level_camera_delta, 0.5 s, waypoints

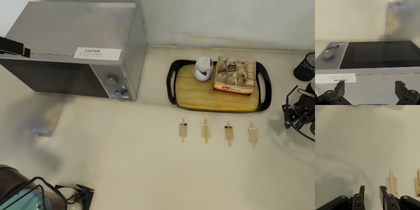R 410 624 229, -2 98 -21, -99 0 11, 29. L -409 347 352, 7 87 48, -99 -1 17, 88. Camera 778, -7 89 46, 100 8 0

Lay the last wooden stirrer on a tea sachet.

R506490499502500500501 L500500500500500500501
